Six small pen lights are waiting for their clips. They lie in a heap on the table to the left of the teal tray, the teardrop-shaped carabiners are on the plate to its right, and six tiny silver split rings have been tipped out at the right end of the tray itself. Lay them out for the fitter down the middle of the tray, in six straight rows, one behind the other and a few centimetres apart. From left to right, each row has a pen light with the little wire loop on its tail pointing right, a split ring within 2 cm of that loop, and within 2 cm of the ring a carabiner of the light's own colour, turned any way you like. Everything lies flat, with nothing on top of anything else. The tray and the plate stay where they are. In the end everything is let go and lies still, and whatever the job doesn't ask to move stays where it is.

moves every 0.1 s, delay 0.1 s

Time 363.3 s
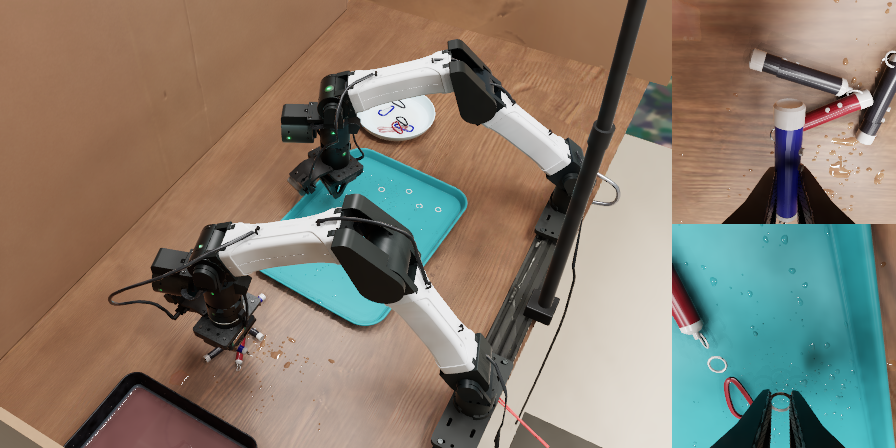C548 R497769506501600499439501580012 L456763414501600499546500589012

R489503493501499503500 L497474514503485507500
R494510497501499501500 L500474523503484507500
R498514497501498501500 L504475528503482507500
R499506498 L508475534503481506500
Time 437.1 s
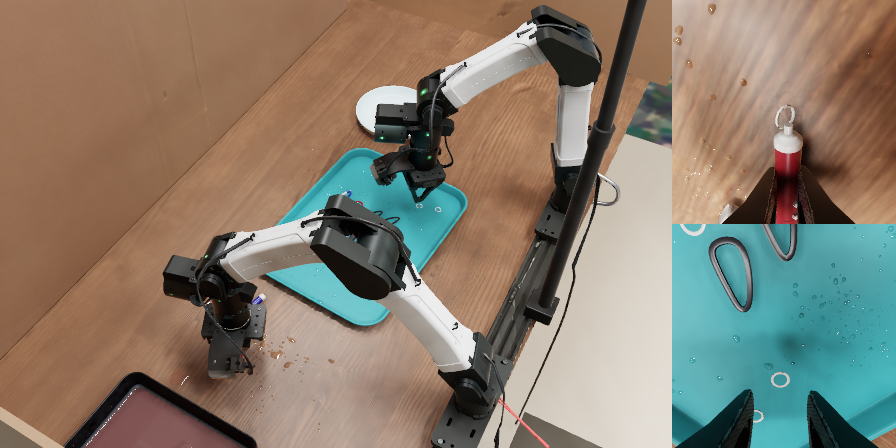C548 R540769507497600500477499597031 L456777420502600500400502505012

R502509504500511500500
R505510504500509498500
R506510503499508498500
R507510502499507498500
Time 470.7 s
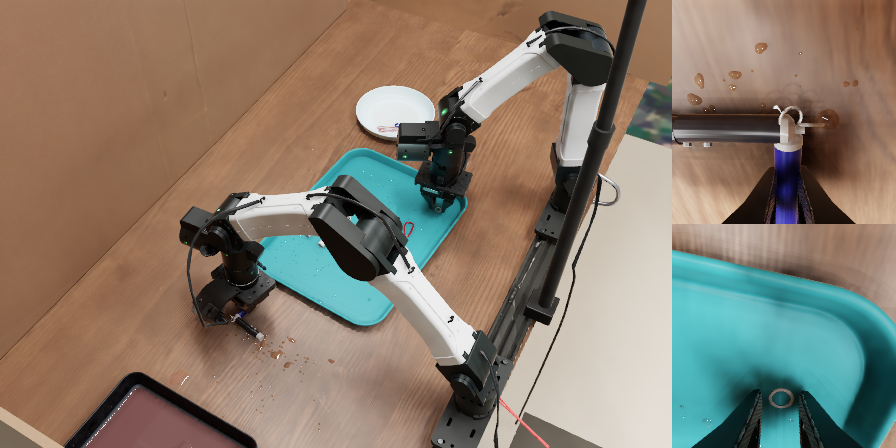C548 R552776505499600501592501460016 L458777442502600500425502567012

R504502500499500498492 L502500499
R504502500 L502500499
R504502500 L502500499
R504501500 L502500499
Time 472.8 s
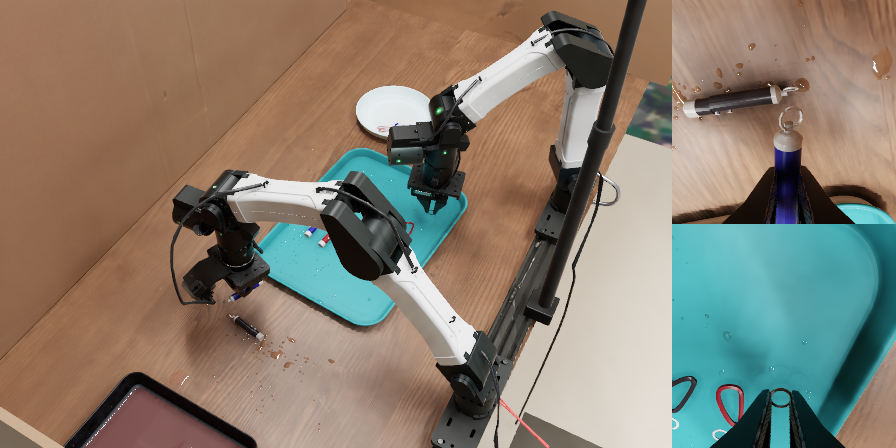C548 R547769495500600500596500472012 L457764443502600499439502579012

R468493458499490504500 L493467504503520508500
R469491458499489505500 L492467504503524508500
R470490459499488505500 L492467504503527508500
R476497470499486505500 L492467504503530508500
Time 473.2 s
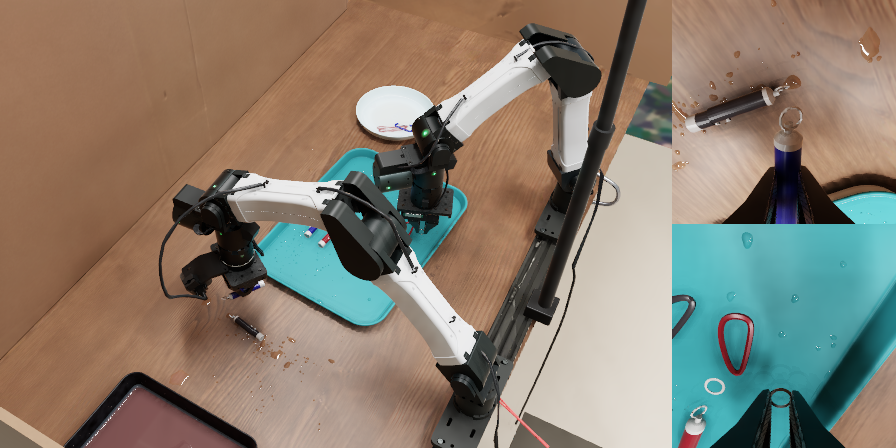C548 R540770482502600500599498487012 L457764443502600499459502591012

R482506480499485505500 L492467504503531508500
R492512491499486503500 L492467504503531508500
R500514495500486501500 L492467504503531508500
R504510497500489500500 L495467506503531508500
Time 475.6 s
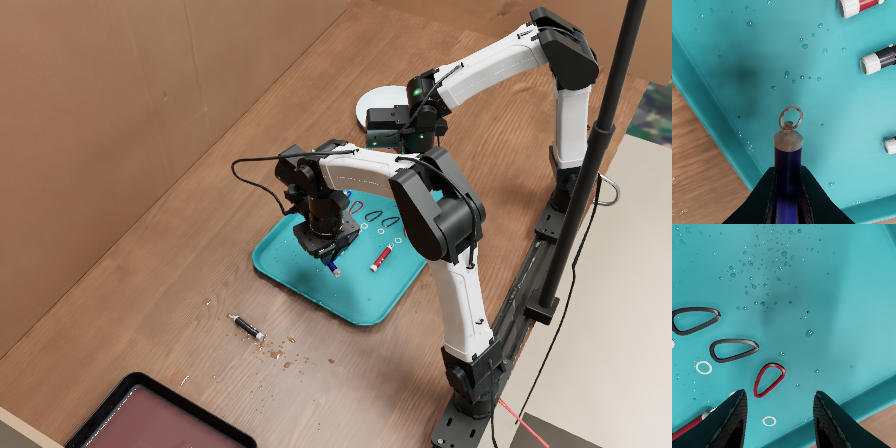C548 R537762503500600499595501532037 L497760458501600500587499550012

R495485531502486506500 L515482511504513504500
R495487530502485506500 L514483510505513505500
R495488534502484505500 L517484511505514504500
R495490543502484504500 L523483513504517504500
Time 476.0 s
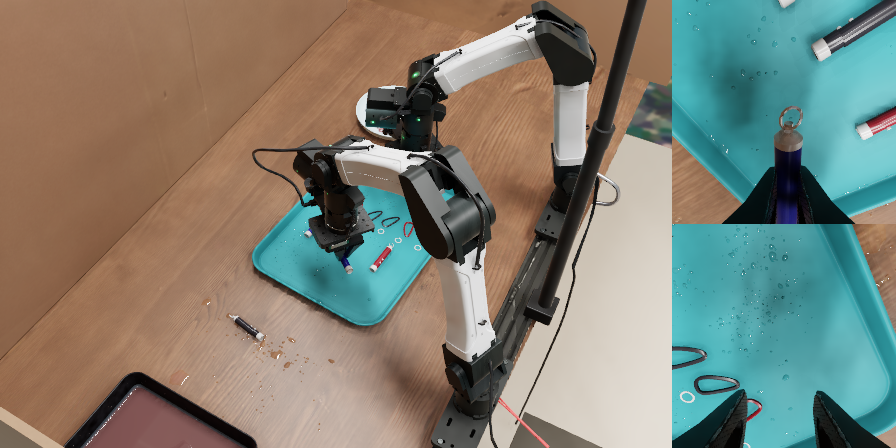C548 R538762514499600500591501542037 L503760460501600500593499536012

R493490531502487504500 L516483511505513504500
R491491531502485504500 L516483510505513504500
R489491536502484504500 L517484510505514504500
R489491546502484504500 L522484513505517504500
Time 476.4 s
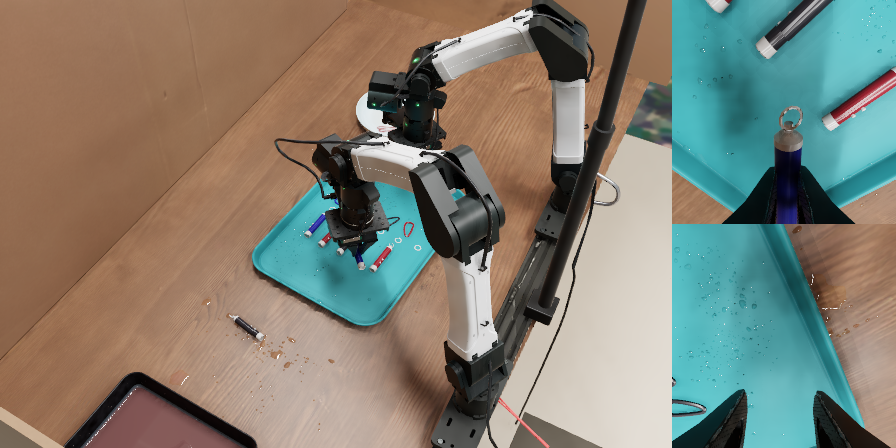C548 R540763525501600499585499552037 L510760463500600500597499522012

R488491534502487505500 L516484511505513504500
R488489533502486505500 L516484511505513503500
R487488537503485505500 L517484511505514503500
R487487547503484506500 L523485513505517503500
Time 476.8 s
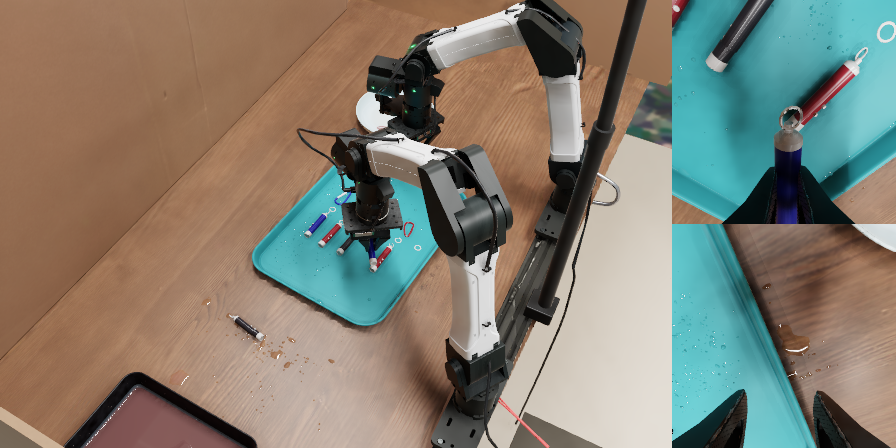C548 R540764536502600499579499561037 L517760465501600500600499508012

R488488535503487505500 L516485510505513503500
R489488535503486505500 L514485510505513503500
R489487539503485505500 L514484510505514503500
R490488549504484505500 L518484511505517503500
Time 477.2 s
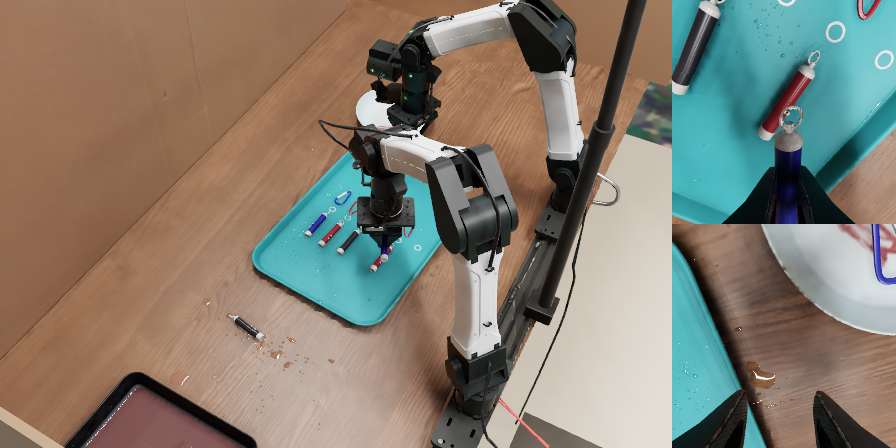C548 R540764546502600499572500569037 L523760468501600500600499493012

R490488537503487505500 L512484509505513503500
R490488536503485505500 L509486507505514503500
R490487540504484504500 L508487507505516503500
R490488544504484505500 L509488507505518503500
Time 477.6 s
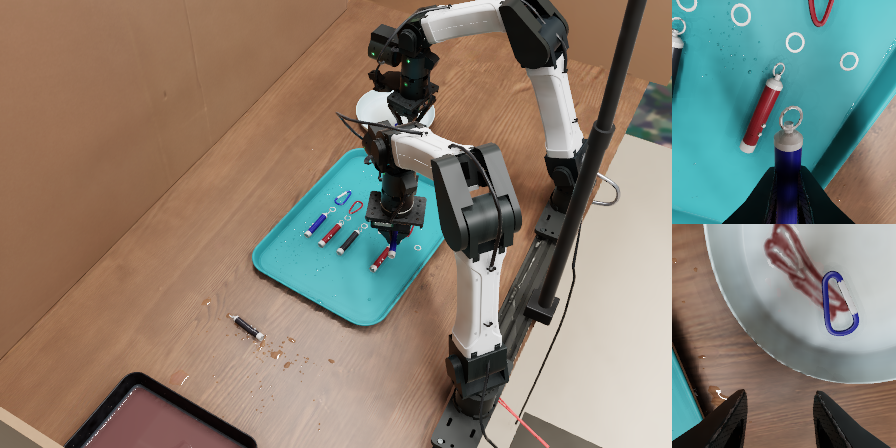C548 R540764558502600498564500577037 L527760469501600500598499478012

R492494536504483504500 L507497506504519503500
R493498525503483504500 L504505504503519502500
R492500519503484503500 L503509501502518502500
R491497516503488504500 L502506501501514501500
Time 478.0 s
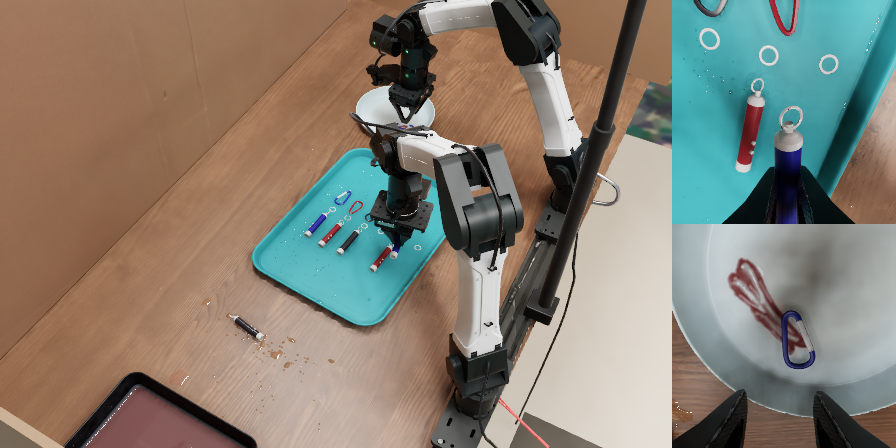C548 R541767564503600497552501585037 L529763470500600502592501462012

R491496513503491504500 L503506499500512501500
R491495511504493504500 L502506499499510501500
R491496510504494504500 L503507497499508500500
R493497509503495504500 L502507498499507500500
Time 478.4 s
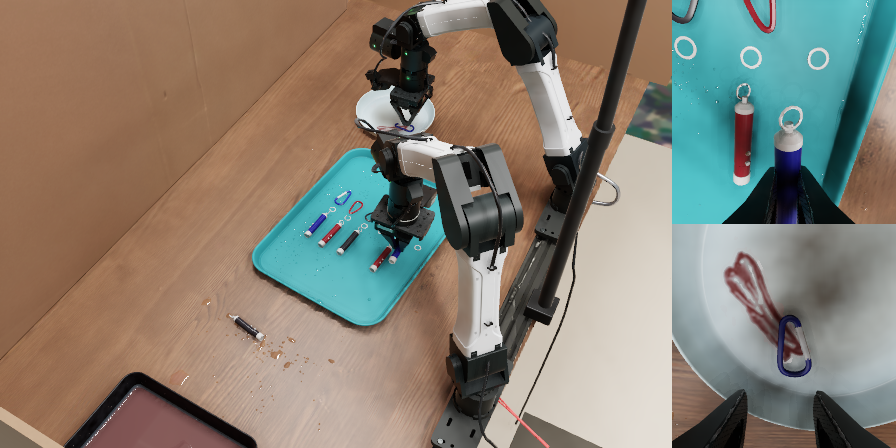C548 R541768565503600497546501589037 L529766469500600500588500453012

R495499507502495503500 L502506498499506500500
R497501505502496502500 L502506499499506500500
R498503504501496502500 L502506498499506500500
R498502504501497501500 L501504500499505500500
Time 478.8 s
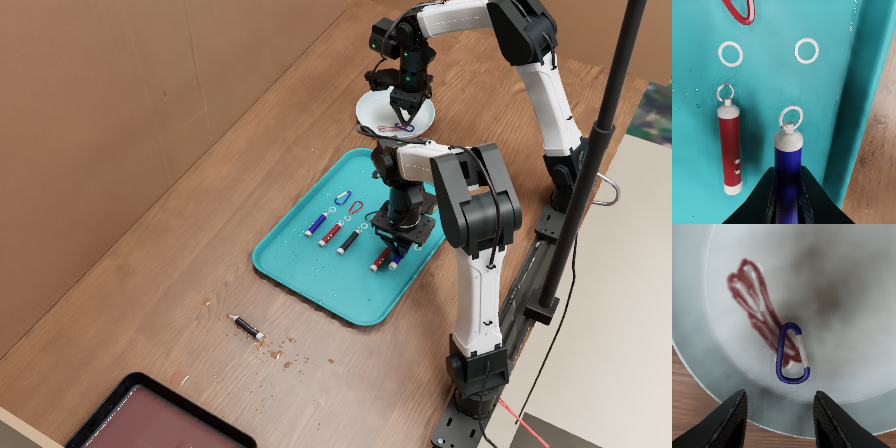C548 R541769565503600497542501591037 L530769467501600498586498448012

R497500505501498502500 L501501501500503501500
R496498505502499502500 L500499502
R496496506502499503500 L500497502
R496496506502499503500 L500497503
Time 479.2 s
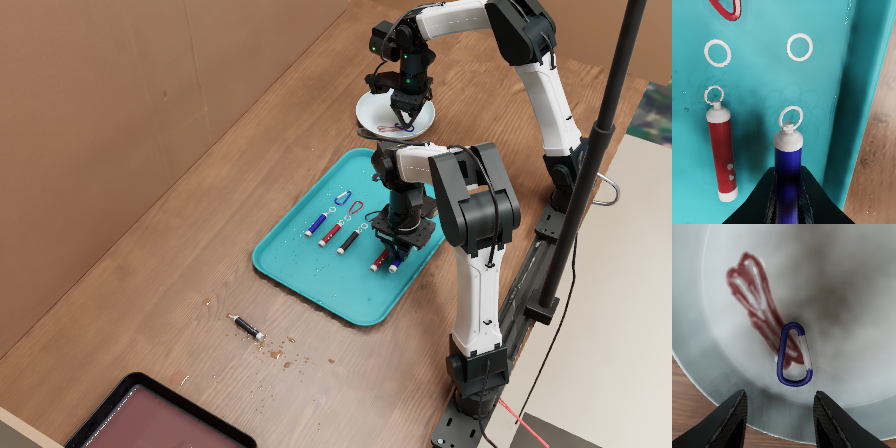C548 R541770565504600497541501591037 L530770467501600497585497447012

R496496506502499503500 L500497503
R497496504 L500497503
R498496503 L500497503
R498496502 L500497502
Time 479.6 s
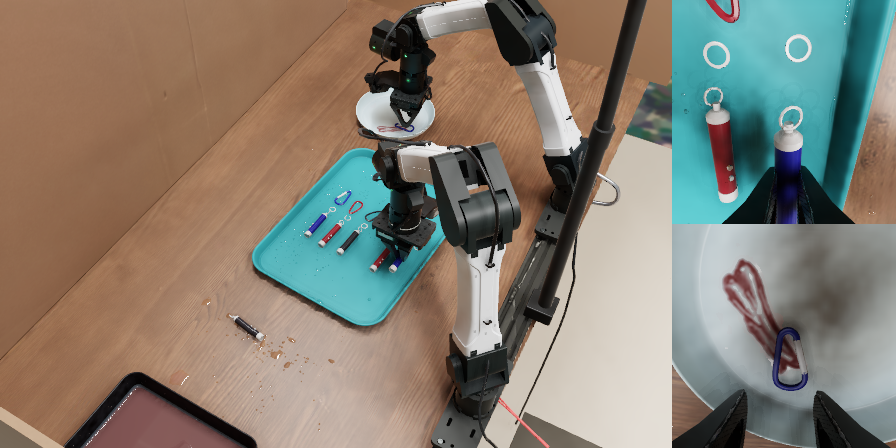C548 R541770566502600498540501592037 L530770467501600497584498446012

R499496502 L499497502
R499496501 L499497502
R499496501 L499497502
R499497501 L499497502
R499497501 L499497502
R499497501 L500497502
R499497500 L500497502
R499497500 L499497502
R499497500 L500497502
R499497500 L500497502
R499497500 L499497502
R499497500 L499497502
R499498500 L499498501
R500499500 L499498501
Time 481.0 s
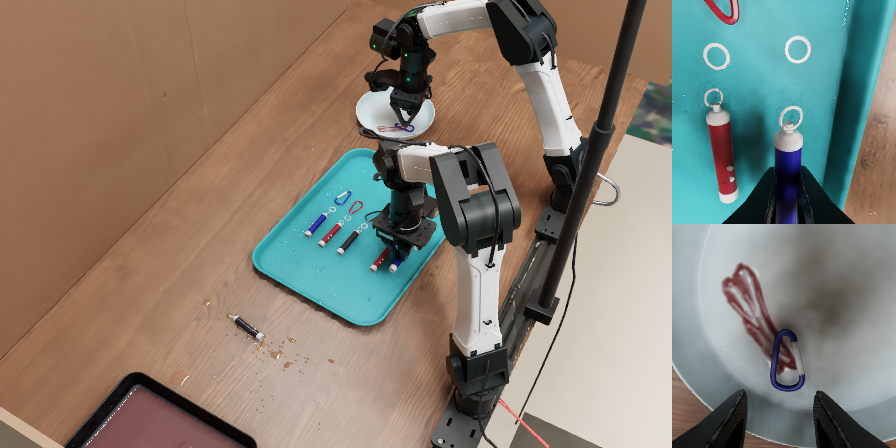C548 R541769567501600499540501592037 L530769467501600498584498446012

L500498501
hold
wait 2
R502505501 L502507502500501500500
R503509502 L503512502500502500500
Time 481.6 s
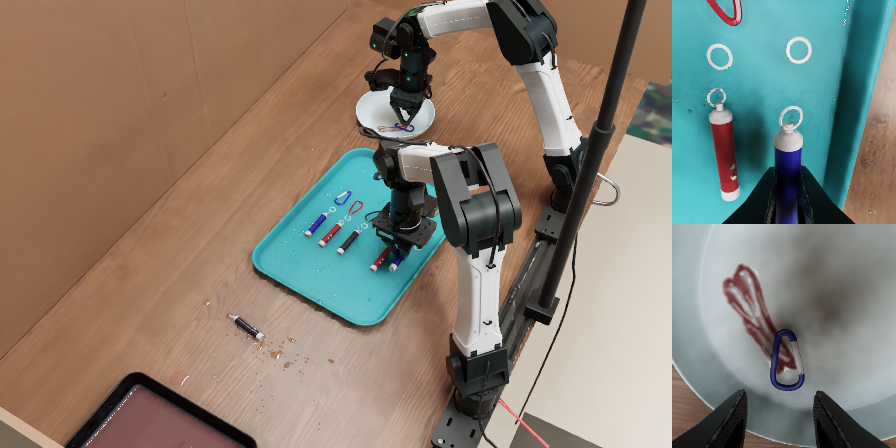C548 R540769567501600499540500592037 L530769468500600499584499446012

R505512502 L505515501
R505513501 L505519495497502499500
R505513500 L505522491495501498500
R504514499 L505525487494501498500
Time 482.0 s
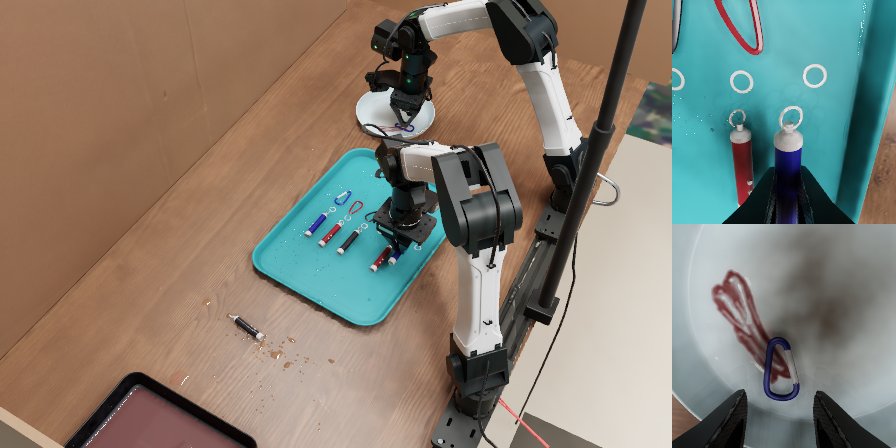C548 R540771568500600500541500591037 L530769472498600505583504445012

R504513499498499498500 L505525485493501497500
R504515499498499497500 L505524484492500497500
R505517498498499497500 L505522485492500497500
R505519497498499497500 L505521485492500498500
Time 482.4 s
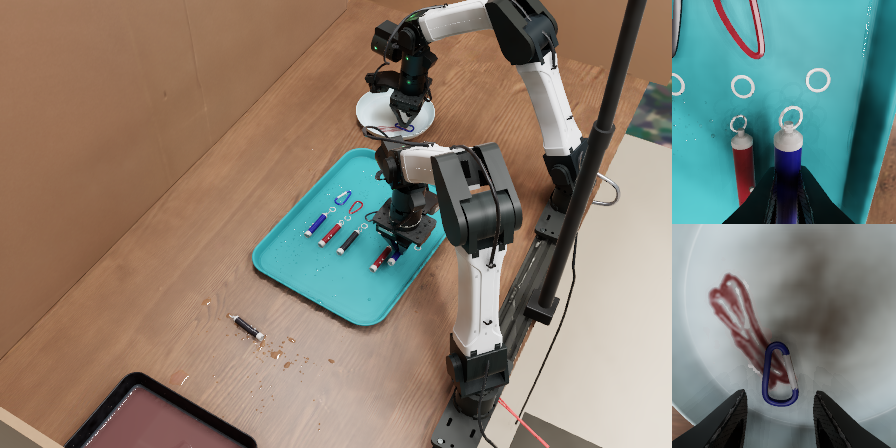C548 R540772568499600501540500591037 L530770472498600505583504444012

R506518497497499497500 L505521485492500498500
R505516497497499497500 L505521485492500498500
R505514497497499497500 L504517488494500498500
R505514497497499496500 L502509494497500499500
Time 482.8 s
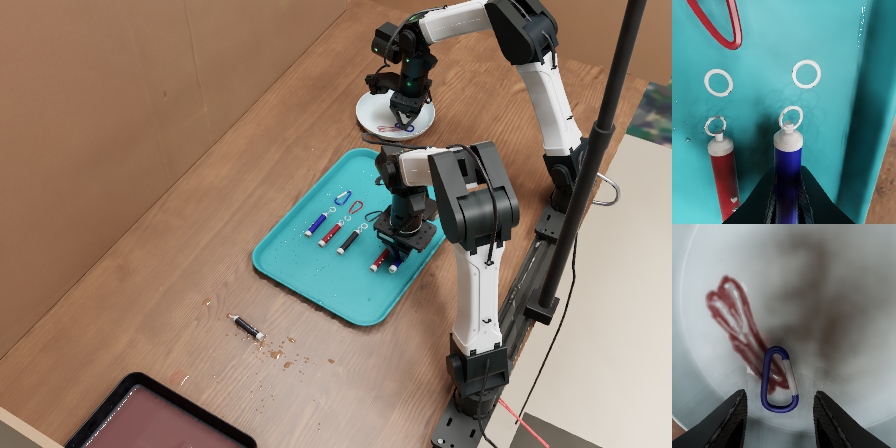C548 R540773568498600501540499592037 L531775468500600499583499444012

R506514497497500496500 L501503498
R505514497497500496500
R505514497497500497500
R504511497497500497500
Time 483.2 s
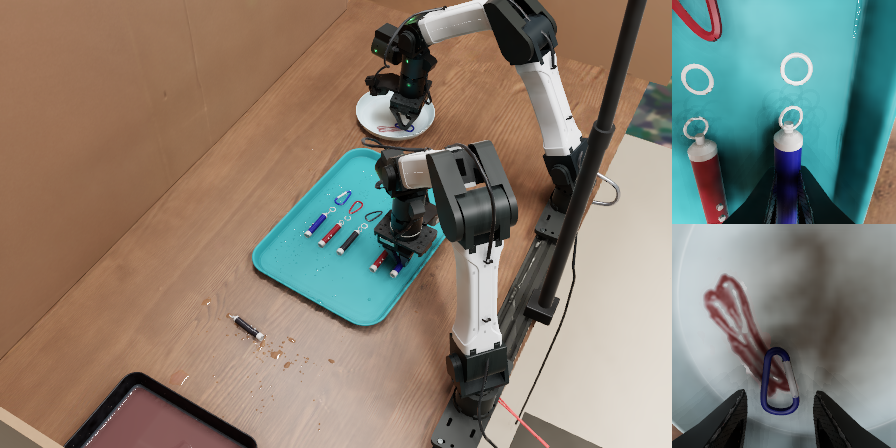C548 R541775568500600500540500592037 L531775468500600498583499444012

R503506498
R501502500
R501502500
R500502500
R500502500
R500502500
R500502500
hold
R500502500500500500494 L500500500500500500514
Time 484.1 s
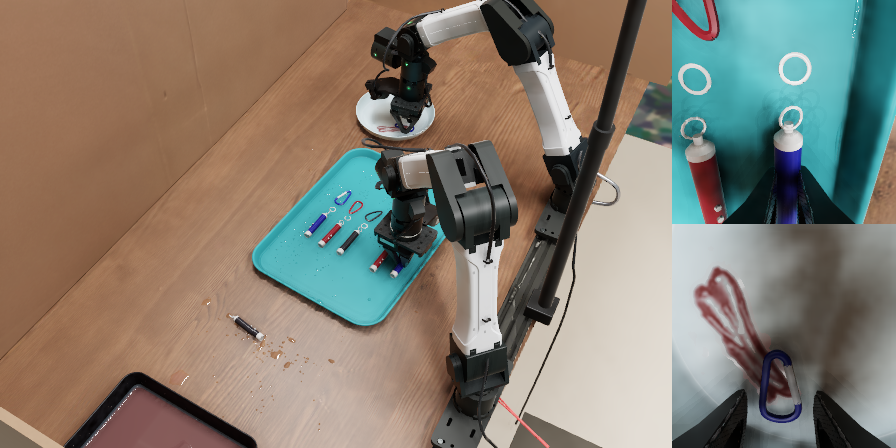C548 R541776568501600499540500592037 L531775468500600498583499444012

R500502500500500500494 L500500500500500500510
R500502500500500500487 L500500500500500500505
R500502499500500500487
R500502498500500500489
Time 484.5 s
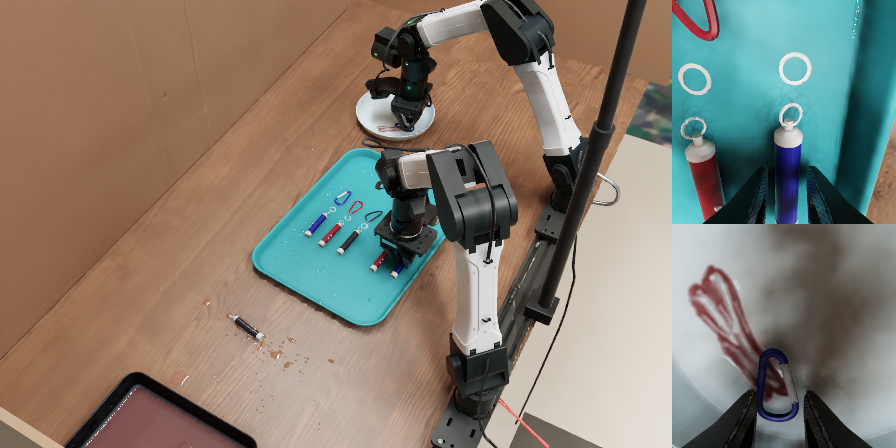C548 R541776568501600499540500592022 L531775468500600498583499444022

R501502498500500499493
R501502498500500499494
R501502498499500500494
R499498499500500501504
R498494501501500501500
R497492502502500502500
R497491502
R496488503503500503500
R495485504503500503500
R494483504504500504500
R494482505504500504500
R494482505504500504500
R494482505504500504500
R494482504504500504500
R494482505504500504500
R494482504504500504500
R494482504503500504500
R494483504503500504500
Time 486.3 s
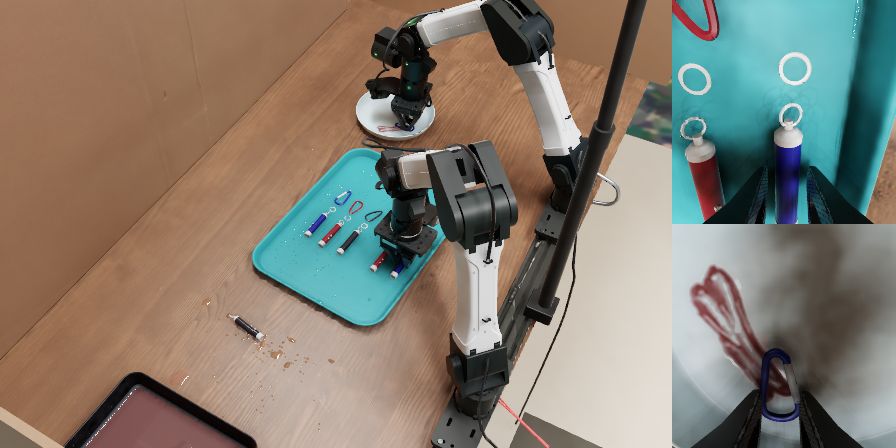C548 R541775568500600500540500592022 L531775468500600498583499444022

R494486504503500504500
R496491503502500503500
R497496502
R498499501
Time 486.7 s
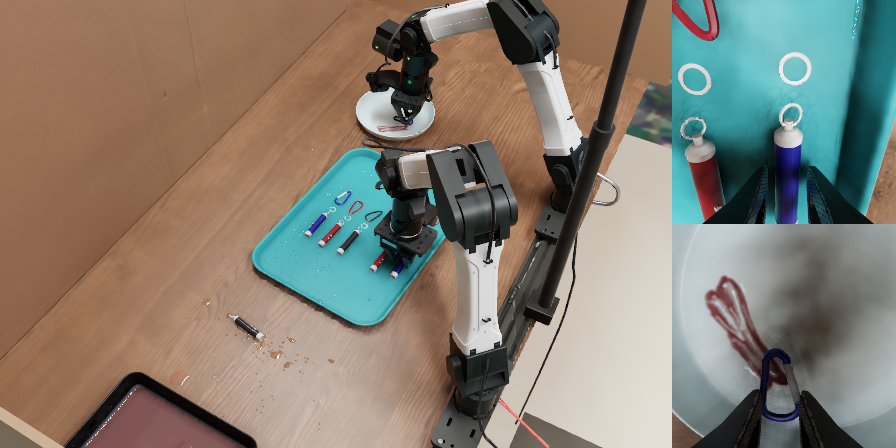C548 R540771569498600502540499592022 L531775468500600498583499444022

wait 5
R499486496502495501500 L497479508504500501500
R498472490503491502500 L495459516508500502500
R500473476503485501500 L490451516509493502500
R502482463502481500500 L486447516510486503500
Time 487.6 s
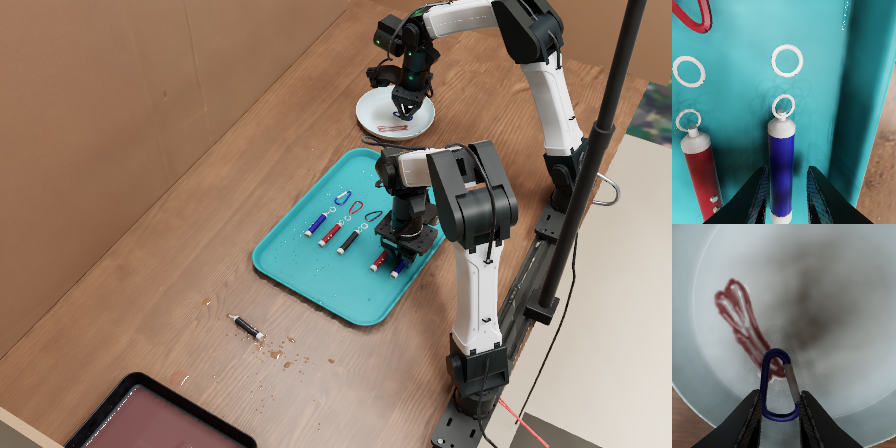C548 R539764569493600506536497593022 L531771468501600498583498444022

R506498458499482497500 L486455510509484503500
R509509455497483494500 L476468502507482502507
R510512454497484494500 L466476495506480502507
R510510451498483495500 L459478492506479502500
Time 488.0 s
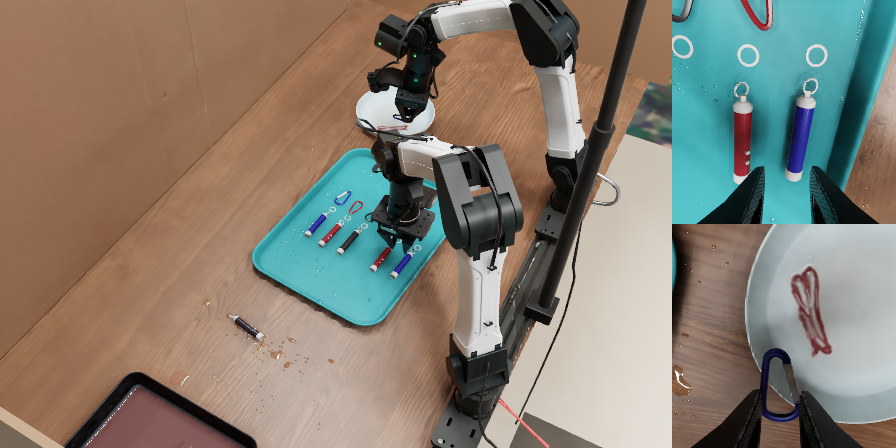C548 R539762556494600505519496598022 L526765468500600500591500458028

R509507451499483496500 L457478490506480503500
R510507453499483496500 L456478489506481503500
R510508454499484496500 L455478489506482503500
R510509467499488496500 L465478494506487503500
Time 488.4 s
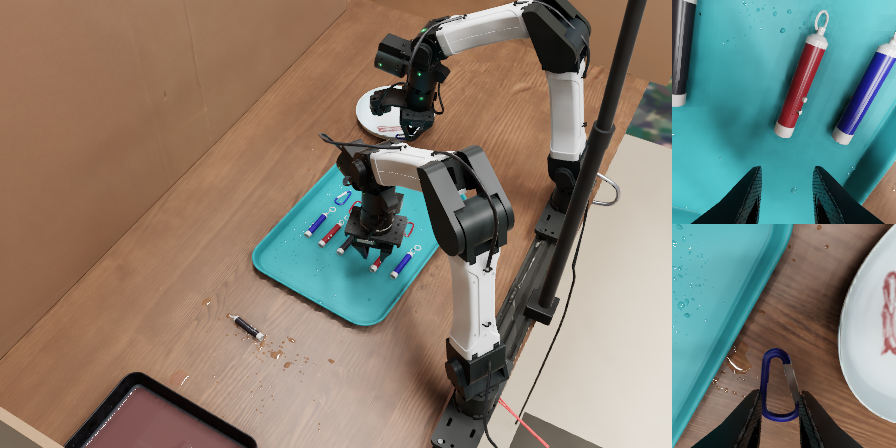C548 R540762541493600504501496600022 L514765462500600500597500477028

R511509467499488496500 L465481494505487503500
R512509463499487496500 L463485491504486502500
R512509455499484495500 L456488487503483502500
R510509466499488496500 L466490490502487501500
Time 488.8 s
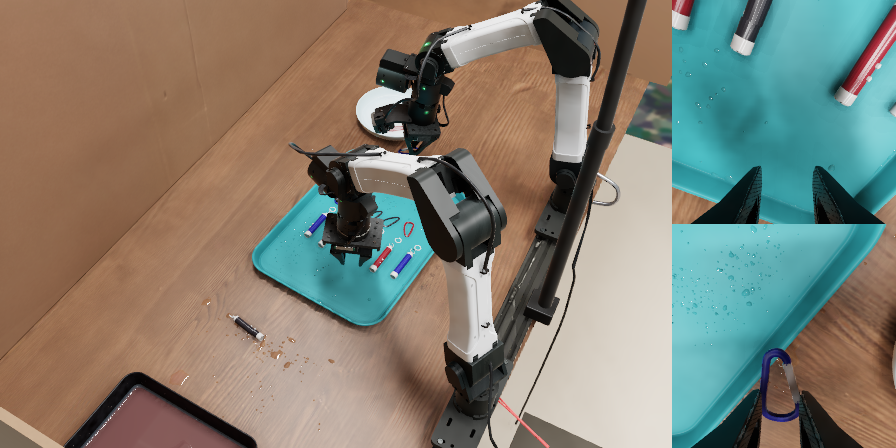C548 R540762530493600503488496599022 L502762457498600502600502491028

R511509468499488495500 L468494489501487500500
R513510464499488495500 L465495487501485500500
R514510456499485495500 L457496484501482500500
R513509467500489495500 L467495489501486500500
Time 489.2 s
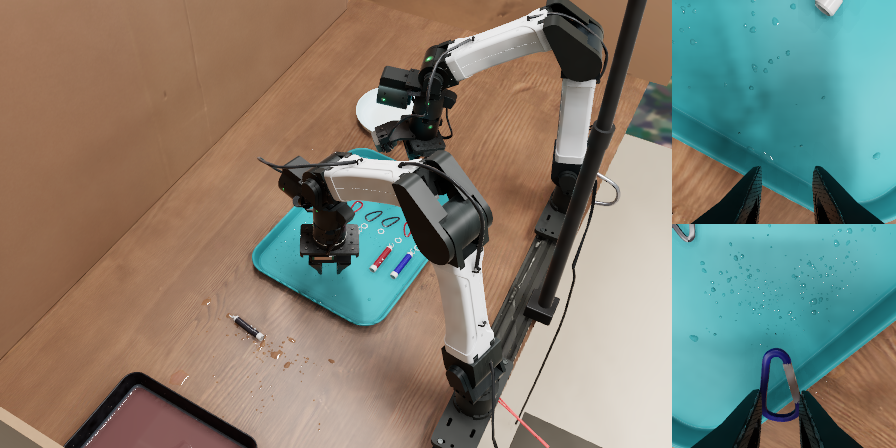C548 R541762518494600502474497597022 L492764452499600501600501506028

R513509469500489496500 L467493490501487501500
R514509466500488495500 L464491488502485501500
R515509458500486495500 L456491484502482502500
R514509470500490495500 L466492487502486501500
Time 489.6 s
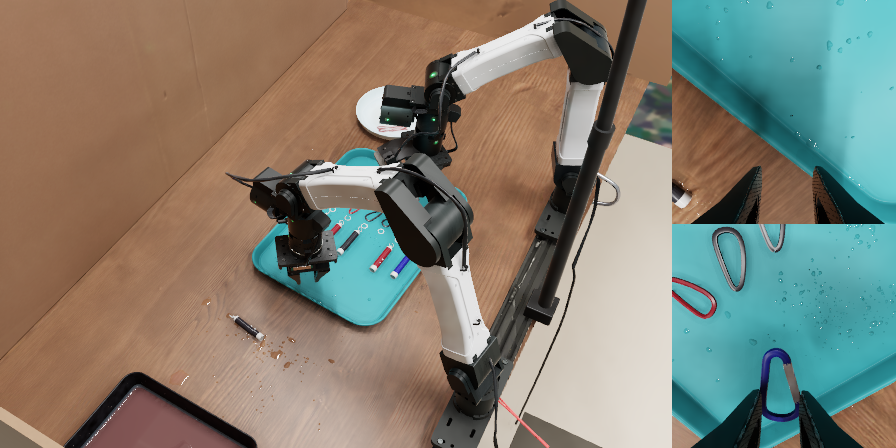C548 R541762507494600501460497592022 L482764447499600500598501520028

R515510472500491495500 L467493488501486501500
R515510470500490494500 L464492487501485501500
R516510462500487494500 L456492483502482502500
R515509474500491495500 L466492486502486502500
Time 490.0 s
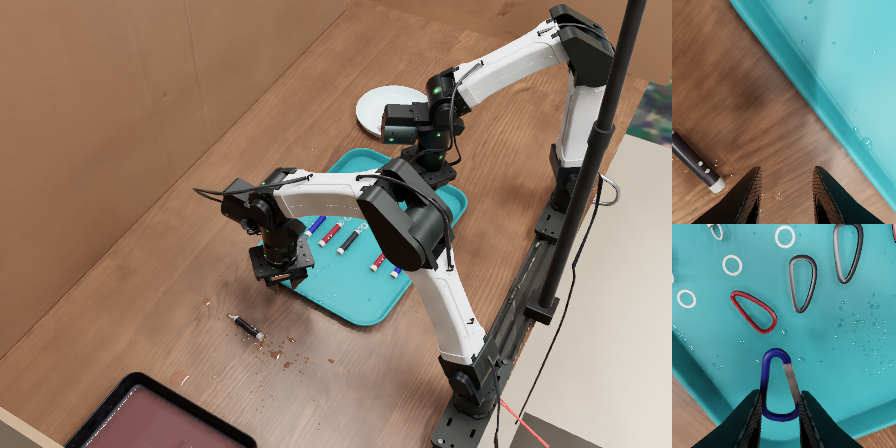C548 R541762498494600500450497587022 L473764444499600500595501532028

R515513482501491494500 L467492486502485501500
R515517485501489493500 L465492485501484501500
R516520483501486493500 L460492484502482502500
R515520489501489493500 L471493487502486501500
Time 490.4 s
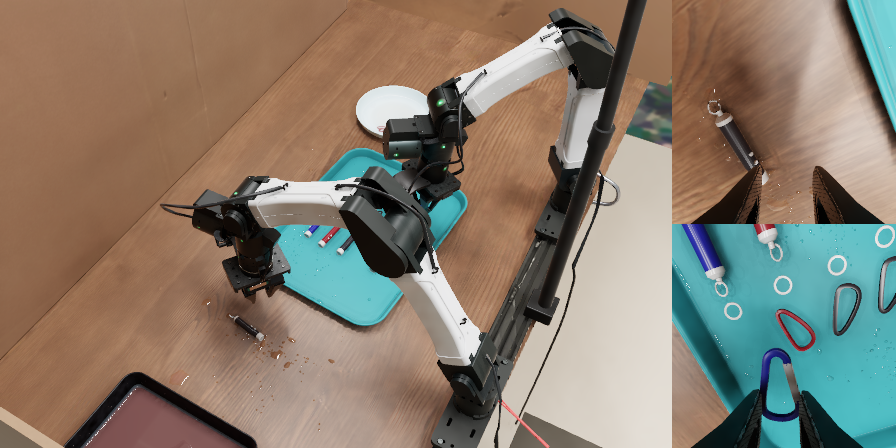C548 R542762490493600499440496580022 L462764438499600500588501547028

R516529496502488492500 L480497491501486501500
R516535499502487491500 L486500494501485501500
R518539500503486490500 L487502495501484500500
R519536500503487490500 L486502493501484500500
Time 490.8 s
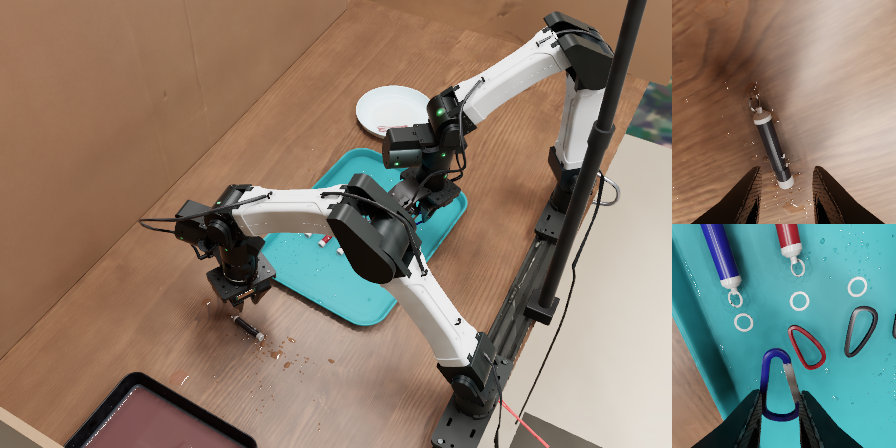C548 R541767489494600499432496574022 L458766436500600499582500558028

R518530500502489491500 L489501494501485501500
R518525501502491491500 L493501495501486501500
R518523501502492492500 L495501496501487500500
R517522501502493492500 L497503496501488500500
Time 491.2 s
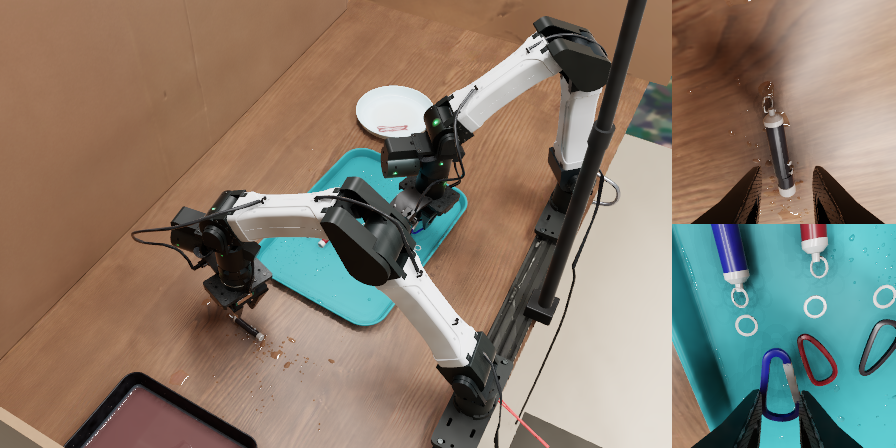C548 R542770489494600499427496568022 L457768435500600499575500567028

R517522501502494492500 L499506495500488499500
R517523501502495492500 L501508494500488498500
R518522501502496492500 L501507494500490498500
R518520501502496491500 L500505494500493499500
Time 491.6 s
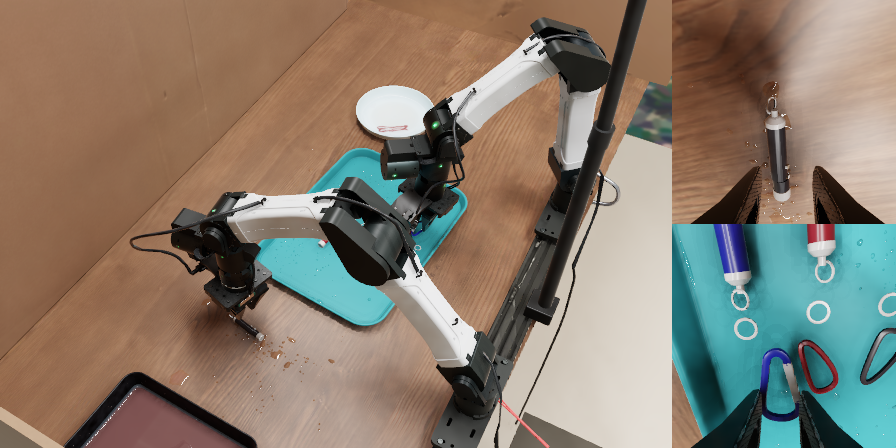C548 R542771489494600499425496566022 L458769435501600499569500573028

R518518501502497492500 L499502495500495499500
R517518501502497492500 L498501495500496499500
R517517501502498492500 L498501495500497499500
R517517500501498492500 L498500495500497500500
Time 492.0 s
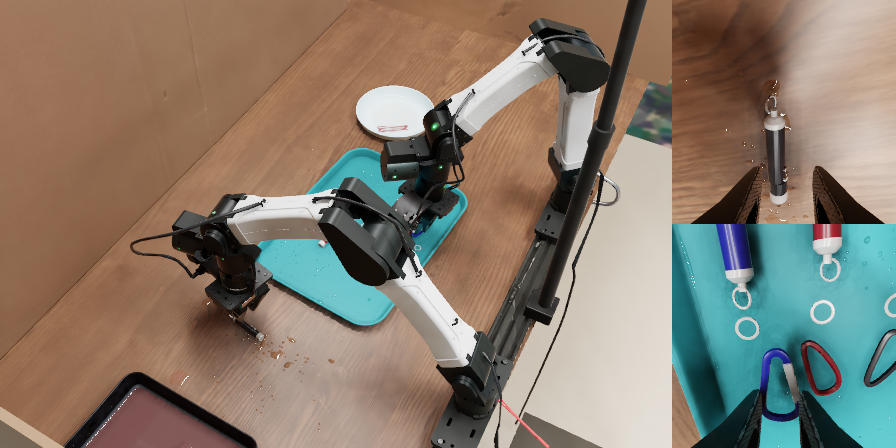C548 R543772489496600500424497565022 L458770434502600499567500574028

R514514500501498494500 L498499496
R509508500501498496500 L499499498
R504503500
hold
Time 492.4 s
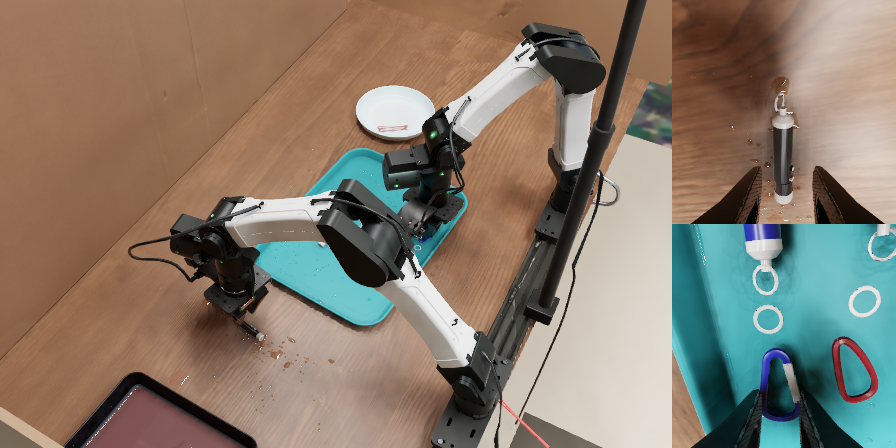C548 R546776489501600501423501563022 L457770433502600499565500576028

hold
hold
R501500500500500500514 L500505498
R500500500500501500511 L501510495
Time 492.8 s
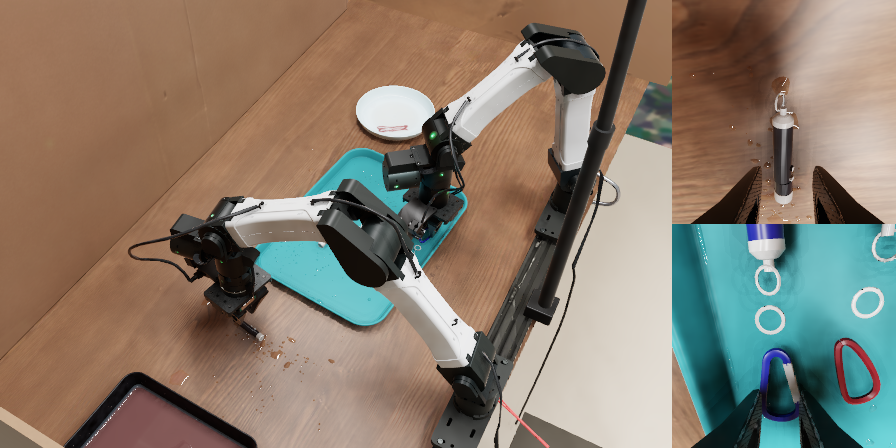C548 R546776489501600501422501563027 L457770433501600499565500576028

R493487499499501503505 L502514495
R484474497499500507500 L503513496
R481472497498500509500 L501510499
R478461496498504511500 L502510500
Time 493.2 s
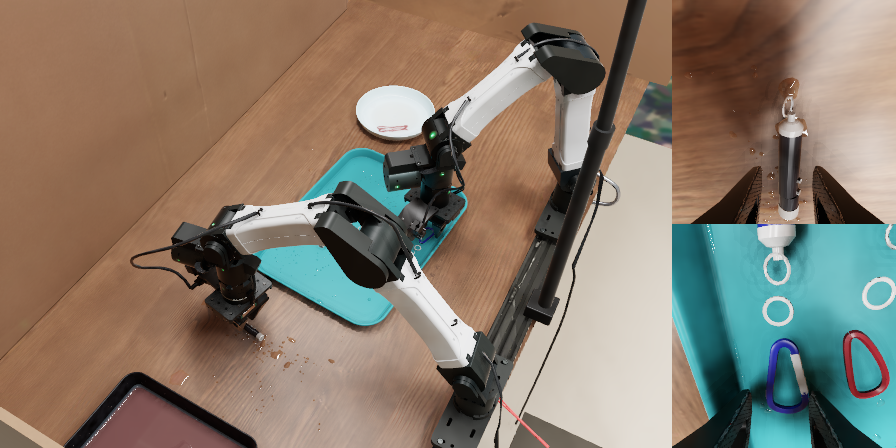C548 R546774489502600501422501563033 L458774432501600499564500576028

R483454497498508509500 L501512500
R486447501498514508507 L503511500
R486444504498519509507 L503509499
R488452518498521509500 L503506499
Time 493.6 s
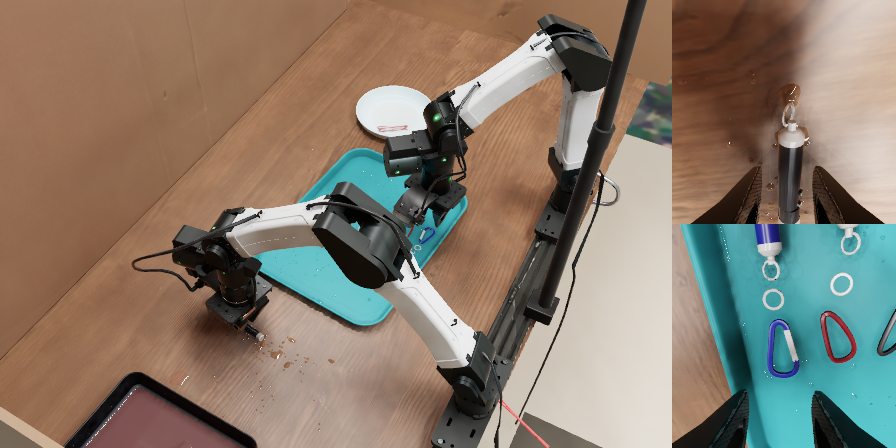C548 R546763489502600501427501569039 L458776432501600499564500576028

R491460529499521509500 L501505500
R494468535499520507500 L501504500
R495474538499517507500 L501504500
R495478540500516508500 L501504500
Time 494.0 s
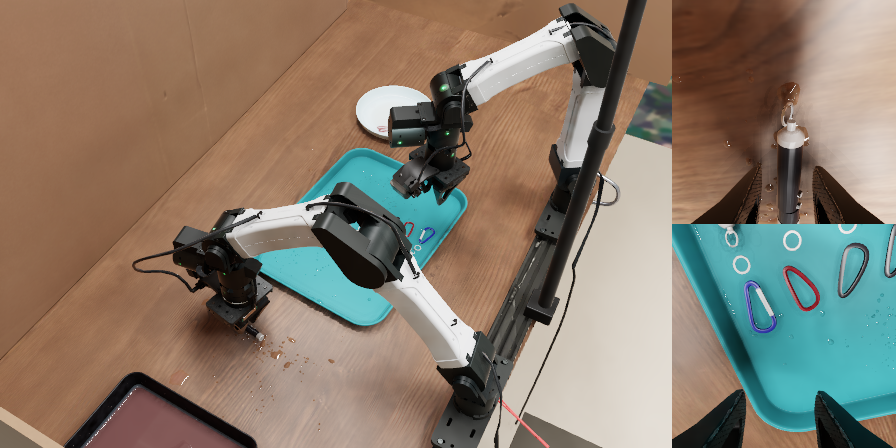C548 R547756498501600501441500581039 L458776432501600499564500576028

R497480544500515507500 L501503500
R498483533501510506500
R500486533501509505500
R502487537501510506500
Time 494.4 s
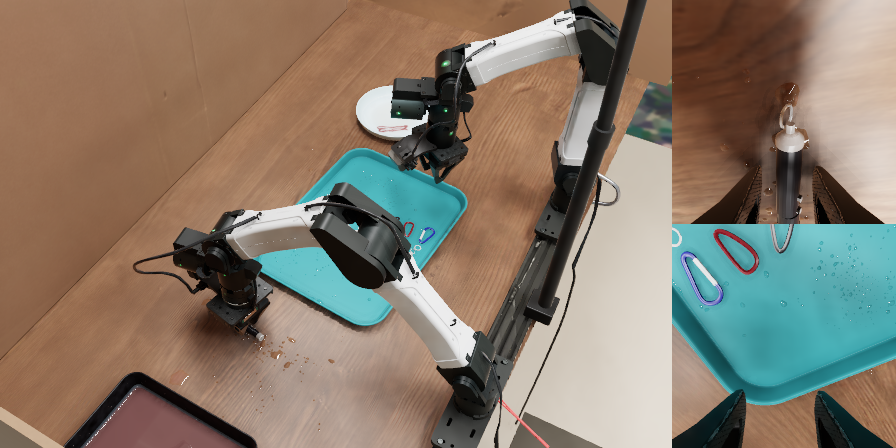C548 R548755510499600501453499588039 L458777432501600499565500576028

R504487545501512505500
R503487534501509505500
R503490531501508504500
R503492529501508503500
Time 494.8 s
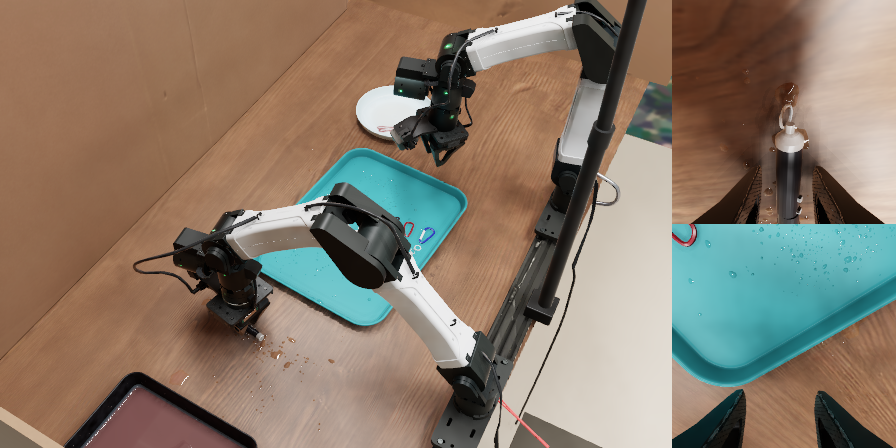C548 R550754521499600501464498593039 L458777432501600499565500576028

R504493531501509503500
R503494527501507502500
R501495523500506502500
R499495517500504502500
